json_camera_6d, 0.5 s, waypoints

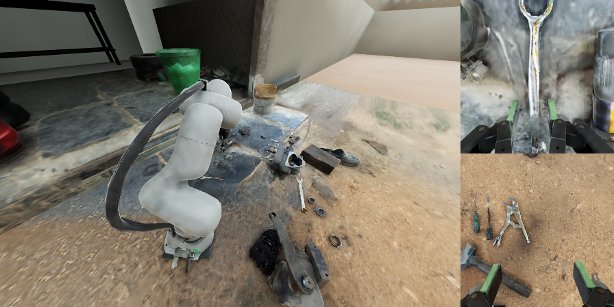R 151 621 -204, 46 64 61, 1 68 -73, 90. L -65 -120 1083, -3 74 67, 65 53 -55, 40. Camera 714, 0 -73 -69
{"right": {"position": [0.151, 0.621, -0.204], "rotation": [0.887, -0.346, -0.307, 0.014, 0.684, -0.730], "gripper": 0.090}, "left": {"position": [-0.065, -0.120, 1.083], "rotation": [0.762, -0.421, 0.491, 0.647, 0.525, -0.553], "gripper": 0.040}}

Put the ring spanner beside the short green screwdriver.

{"right": {"position": [0.151, 0.621, -0.204], "rotation": [0.887, -0.346, -0.306, 0.015, 0.683, -0.730], "gripper": 0.091}, "left": {"position": [-0.062, -0.115, 1.092], "rotation": [0.772, -0.437, 0.461, 0.635, 0.530, -0.561], "gripper": 0.024}}
